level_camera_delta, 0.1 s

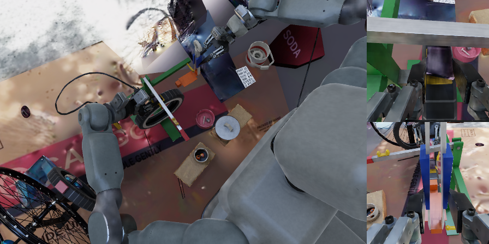R 57 959 490, -73 47 -49, -56 0 83, 26. L -109 1070 374, 60 66 44, 59 0 -81, 29. Camera 1365, 0 97 25, 100 0 0

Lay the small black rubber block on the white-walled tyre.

R500500500500500500487 L500505499500499500515
